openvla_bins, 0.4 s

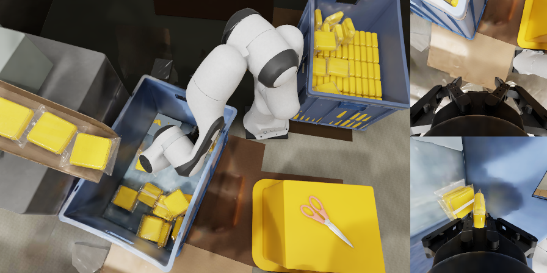R -7 -6 1064, 57 -30 76, 21 -85 -49, 26. L -74 552 698, 0 33 94, 100 1 -1, 85. Camera 1152, 0 -33 -94

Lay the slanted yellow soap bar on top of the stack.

128 128 128 128 128 128 0 128 128 128 128 128 128 255
